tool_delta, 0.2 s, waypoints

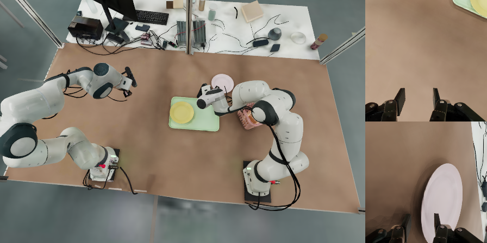R 285 1234 714, 45 63 63, 35 -78 52, 40. L -348 1023 600, 8 97 25, 44 19 -88, 46. Camera 1266, 1 94 35, 100 -1 0

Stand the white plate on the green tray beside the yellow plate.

R502504511502501500499 L499500500500500500499
